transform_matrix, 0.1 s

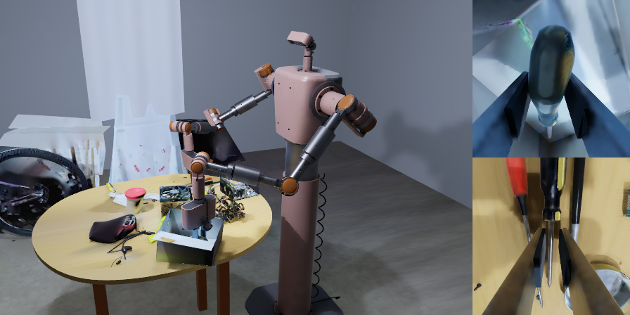R 468 -241 22, -10 -1 -99, -16 99 1, 12. L 601 335 45, 0 -2 -100, 88 47 -1, 29. Camera 950 1673 872, -32 -88 -34, -94 35 0
right matrix: -0.981 -0.164 -0.102 0.468 -0.164 0.986 -0.008 -0.241 0.102 0.009 -0.995 0.022; gripper: 0.012
left matrix: -0.474 0.880 0.002 0.601 0.880 0.474 -0.019 0.335 -0.018 -0.008 -1.000 0.045; gripper: 0.029

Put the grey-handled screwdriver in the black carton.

right matrix: -0.981 -0.163 -0.101 0.467 -0.163 0.987 -0.009 -0.241 0.101 0.007 -0.995 0.018
left matrix: -0.466 0.885 0.010 0.600 0.884 0.466 -0.019 0.335 -0.021 0.000 -1.000 0.032; gripper: 0.000
